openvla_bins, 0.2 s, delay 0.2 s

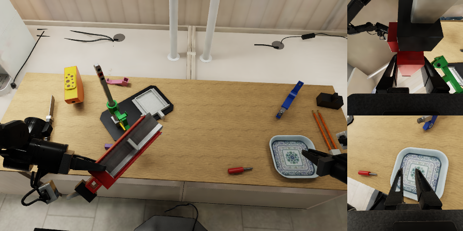R 398 109 681, -38 -31 87, 92 -8 38, 19. L -180 125 567, 92 26 30, -33 6 94, 38. Camera 774, 0 -53 -85

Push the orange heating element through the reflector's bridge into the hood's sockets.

144 133 131 132 135 132 54 128 128 128 128 128 128 75
